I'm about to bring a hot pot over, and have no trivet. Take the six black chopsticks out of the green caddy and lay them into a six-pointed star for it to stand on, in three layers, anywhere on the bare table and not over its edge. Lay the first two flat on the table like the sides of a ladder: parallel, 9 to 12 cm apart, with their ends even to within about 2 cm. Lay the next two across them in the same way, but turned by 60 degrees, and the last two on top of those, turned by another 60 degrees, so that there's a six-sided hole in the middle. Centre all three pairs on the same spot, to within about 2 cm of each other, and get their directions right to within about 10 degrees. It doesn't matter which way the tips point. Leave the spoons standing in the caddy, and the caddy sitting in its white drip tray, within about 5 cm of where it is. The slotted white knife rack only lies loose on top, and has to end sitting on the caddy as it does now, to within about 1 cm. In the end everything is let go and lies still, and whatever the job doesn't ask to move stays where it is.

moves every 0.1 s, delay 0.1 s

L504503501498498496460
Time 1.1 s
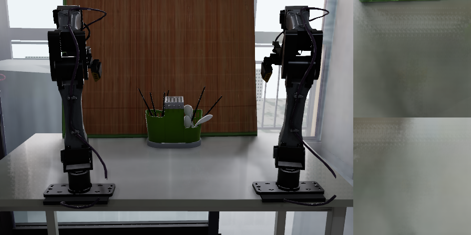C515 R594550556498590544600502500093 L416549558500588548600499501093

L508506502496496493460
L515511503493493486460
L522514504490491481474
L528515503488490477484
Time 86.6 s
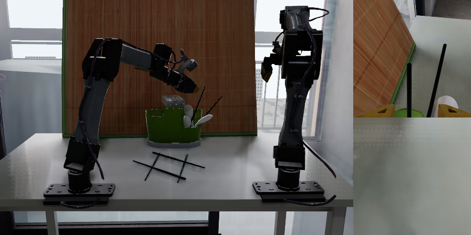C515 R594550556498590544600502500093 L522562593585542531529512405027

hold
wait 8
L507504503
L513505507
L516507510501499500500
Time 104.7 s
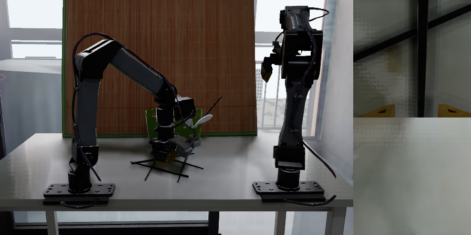C515 R594550556498590544600502500093 L492615521503600502445503417027

L493521499498499504500
L492521499498499504500
L492518499498499504500
L492515499498499504500
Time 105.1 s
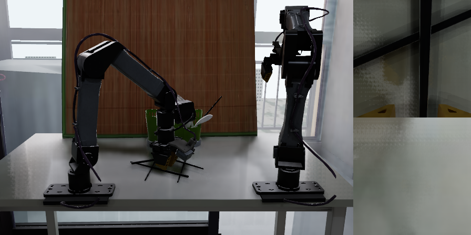C515 R594550556498590544600502500093 L492618521503600502444503417027

L493513499498499504500
L492513499498499504500
L491512498498499504500
L491512498498499504500
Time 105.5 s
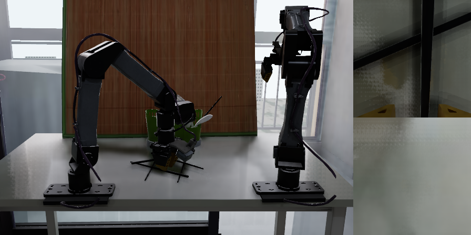C515 R594550556498590544600502500093 L493618521503600502444503417027

L492510498498499504500
L495506499
L498502500
hold
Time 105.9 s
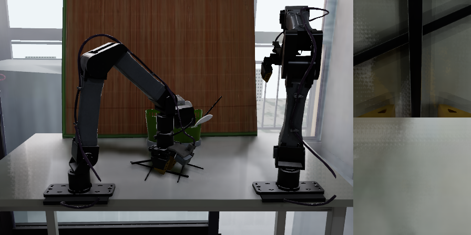C515 R594550556498590544600502500093 L491621520500600500444500417027

hold
hold
L499500501500500500472
L499500501500500500473
L499500501500500500491
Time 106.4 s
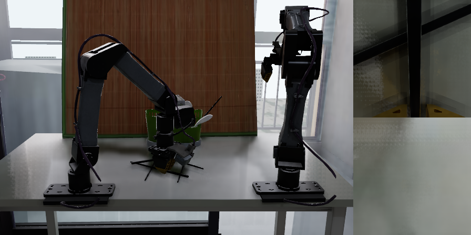C515 R594550556498590544600502500093 L491621520500600500444500417006

L500500501500500500494
L500500500500500500494
L500500500500500500494
L500498500
L500497500
L498497498500504500494
L497497496500506500494
L496497494500509500494
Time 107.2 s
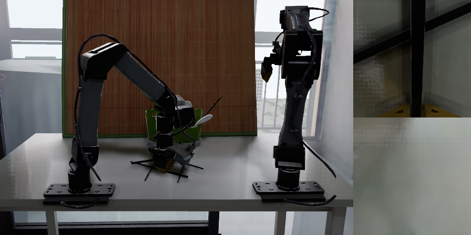C515 R594550556498590544600502500093 L491621520500600500444500417006

L495497492500511500494
L495498492500509500494
L496499494500507500494
L497499495500504500494
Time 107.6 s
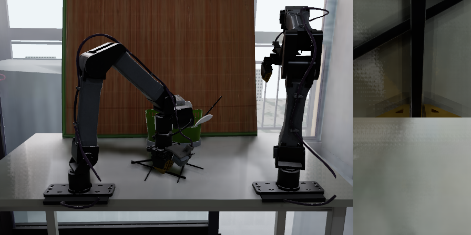C515 R594550556498590544600502500093 L490621519500600500438500422006

L498499496500503500494
L498499496
L498499496
L498499496
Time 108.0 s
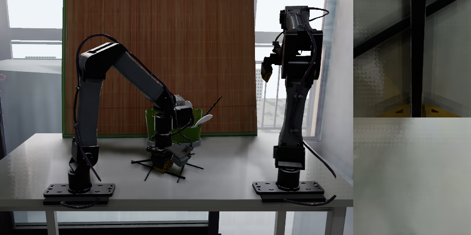C515 R594550556498590544600502500093 L489621519500600500437500422006

L499499496
L499499496
L499499497
L499499497
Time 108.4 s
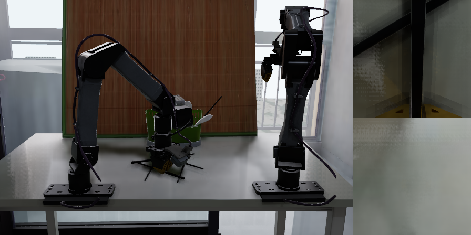C515 R594550556498590544600502500093 L489621519500600500436500423006

L499499498
L500499498
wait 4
L500497499500500500540
L500496500500500500540
L500489500500500500540
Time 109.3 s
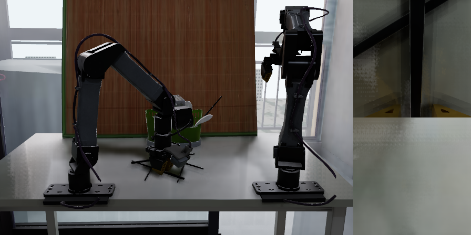C515 R594550556498590544600502500093 L489621518500600500435500424044

L500482501500500500540
L502466504501497499540
L506451507503495497522
L511442514505487494505
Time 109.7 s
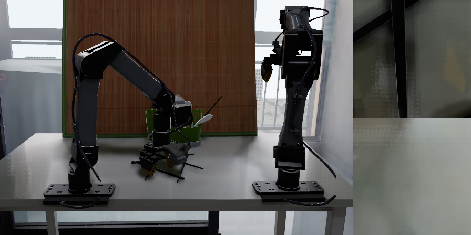C515 R594550556498590544600502500093 L488615517499600499436498423091

L510441517507481493500
L508450519507476493500
L506458521507473494500
L506463524508471494500
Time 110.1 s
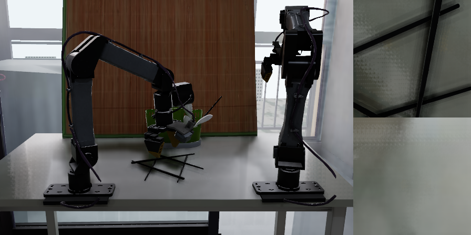C515 R594550556498590544600502500093 L493600520507600503450506414092

L507465528509470493500
L507465531511469492500
L508465533512469491500
L508465534513469491500
